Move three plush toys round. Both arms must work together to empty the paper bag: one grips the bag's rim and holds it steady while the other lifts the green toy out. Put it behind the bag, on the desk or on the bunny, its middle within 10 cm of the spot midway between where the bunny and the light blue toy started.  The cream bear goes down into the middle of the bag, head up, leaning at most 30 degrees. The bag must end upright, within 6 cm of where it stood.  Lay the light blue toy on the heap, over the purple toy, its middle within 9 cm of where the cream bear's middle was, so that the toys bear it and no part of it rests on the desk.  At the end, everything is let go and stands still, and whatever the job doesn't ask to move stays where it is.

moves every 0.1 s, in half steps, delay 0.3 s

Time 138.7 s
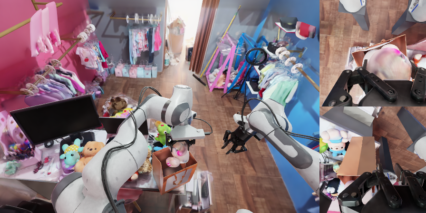C545 R592702363457588480541499409032e624635257 L529693354505596472400503493080e456624277

L491604492507500498490
L492606494507502498490
L494608495507504498490
L494608498505504497490
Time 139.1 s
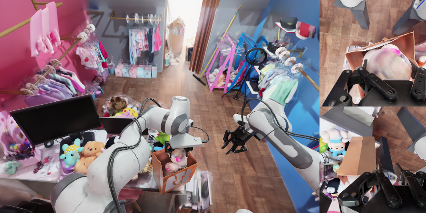C545 R592702363457588480541499409032e624635257 L528706353505596472400503491080e456624277

L496610499505504497490
L496610499505504497490
L497608497505504497490
L498608496504504495490
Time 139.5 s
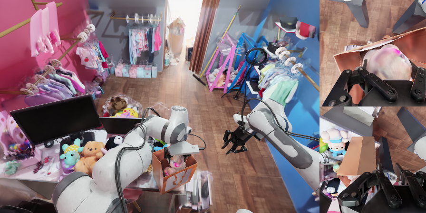C545 R592702363457588480541499409032e624635257 L528720353505596473401502490080e457624278

L500604497504504495490
L500596497504504495490
L498578496504504495490
L498566496504504495490
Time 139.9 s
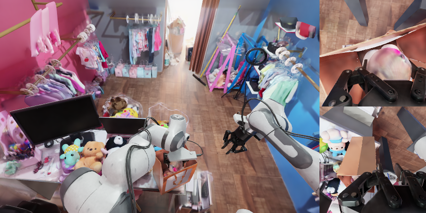C545 R592702363457588480541499409032e624635257 L528737353505596473401502490080e460624282

L500554497505504497490
L500548497505504497490
L498542496505506497490
L499538494504506495490
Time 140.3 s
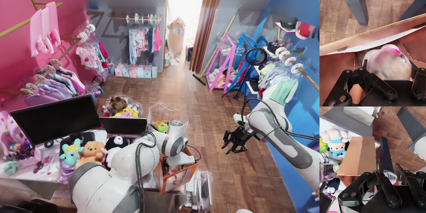C545 R592702363457588480541499409032e624635257 L528746353505596473401502490080e464625285

L499534494504504495490
L498532496504504495490
L498530496504504495490
L497530495504504495490
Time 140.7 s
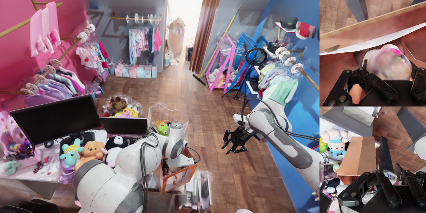C545 R592702363457588480541499409032e624635257 L528751353505596473401502490080e466625287

L497526495504504495490
L497520495505504497490
L497514495505504497490
L498510493505506497490
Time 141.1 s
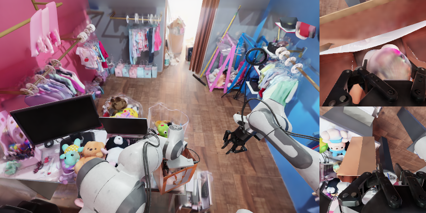C545 R592702363457588480541499409032e624635257 L528754353505596473401502490080e467625289

L498510493504506495490
L497510495504504495490
L495508493
L497504495
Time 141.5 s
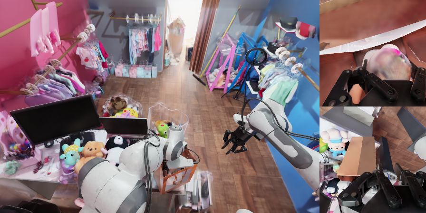C545 R592702363457588480541499409032e624635257 L528755353505596473401502490080e467626289

L495498496
L497494497
L497492500
L497494500
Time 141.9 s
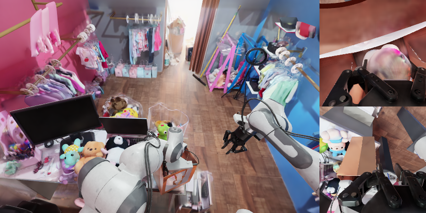C545 R592702363457588480541499409032e624635257 L528757353506596474400504492080e467625289

L497496500
hold
hold
hold
